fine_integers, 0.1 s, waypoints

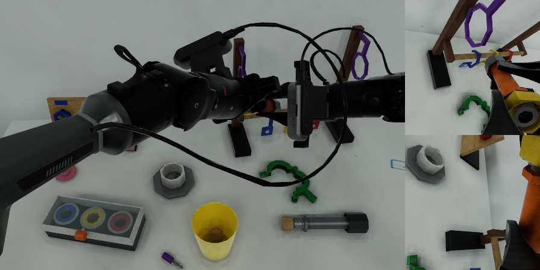R 479 -68 171, 47 79 -41, 69 -4 72, 22. L 440 -33 219, 64 -48 -60, -18 -85 49, 38. Camera 10 33 579, 70 2 -71, -1 -100 -4
47870,-6778,17127,-14487,-21357,-16751,2182,43959,-3295,21929,24101,244,9611,3776

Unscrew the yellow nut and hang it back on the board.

49575,-8913,16599,-15306,-21692,-17011,0,42697,-3882,23046,23151,3396,7937,0
